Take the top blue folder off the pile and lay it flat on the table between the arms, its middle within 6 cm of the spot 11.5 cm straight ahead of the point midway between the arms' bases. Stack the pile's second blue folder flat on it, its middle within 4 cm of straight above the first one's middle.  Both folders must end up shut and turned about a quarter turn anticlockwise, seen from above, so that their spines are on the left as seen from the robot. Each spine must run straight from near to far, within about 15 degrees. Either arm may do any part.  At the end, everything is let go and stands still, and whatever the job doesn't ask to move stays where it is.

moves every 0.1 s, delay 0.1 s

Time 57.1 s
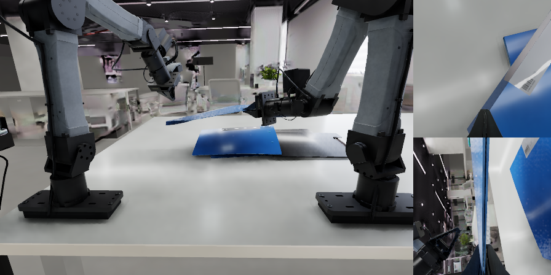C515 R528525440432515572510599489004 L466518461522578558593500464000

R488513443497470498497 L500502500
R491513454497477498497
R492514454497477498497
R494516451497476498497
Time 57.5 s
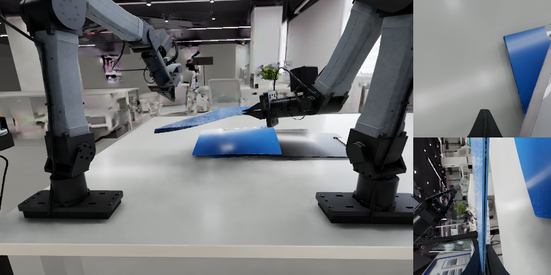C515 R525526429418517554513599489004 L466518461522578558593500464000

R496516455498479499497
R496518452498478499497
R496522449497477499497
R497521453497479499497
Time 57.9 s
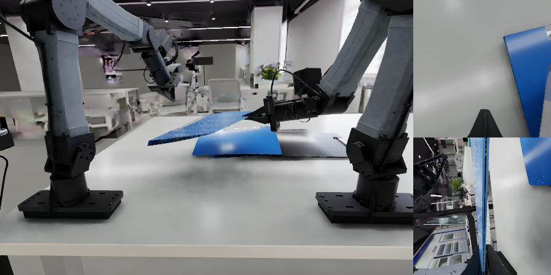C515 R523528418409519538517598490004 L466518461522578558593500464000

R498523451497478499497
R500525450498477499497
R500524452499478500497
R501527452499478501497
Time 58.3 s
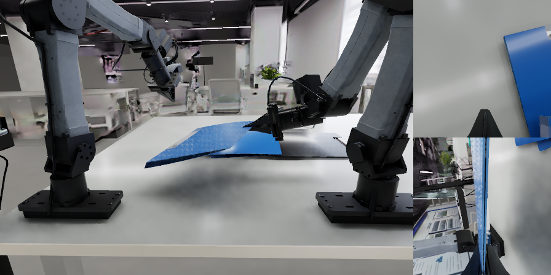C515 R522534407405523520521597490004 L466518461522578558593500464000

R501532452498477502497
R502536453496478502497
R503532456498479503497
R503526461500480504497
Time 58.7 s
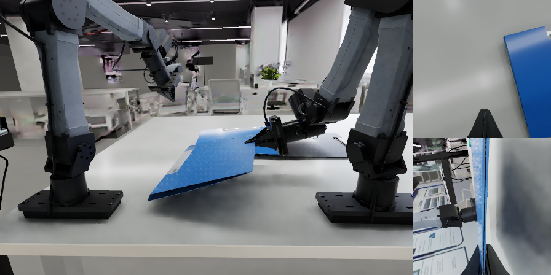C515 R523544397404527502526596489004 L466518461522578558593500464000

R501514473504484502516
R499506483506490499516
R497504488507493491531
R497504490507495485521
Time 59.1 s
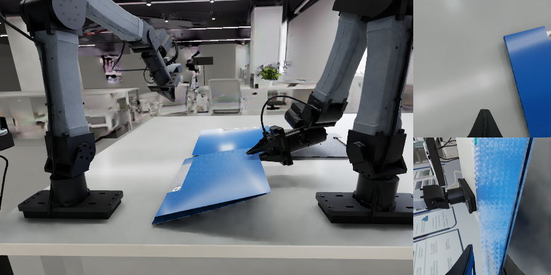C515 R523549391405530490531595492024 L466518461522578558593500464000

R496505493509495481529
R497509495508496478520
R500513495507497476529
R502514496507498476521
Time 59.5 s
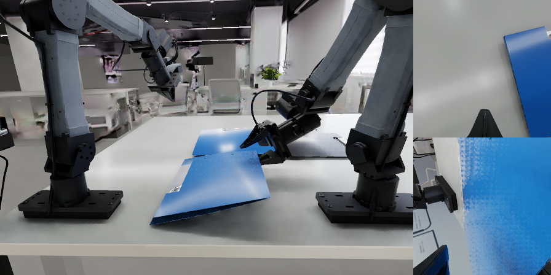C515 R521548389414549488549587501063 L466518461522578558593500464000

R504515498506499475529
R506516499506499475520
R517513501503500482509
R525510501501501489500
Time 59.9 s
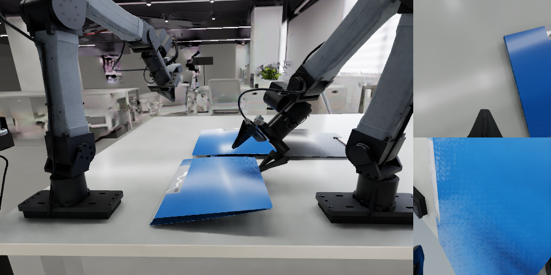C515 R521550389429569490569572508097 L466518461522578558593500464000

R523507499501500495500
R520491498501498497500
R518476496500497499500
R511480499501497500500
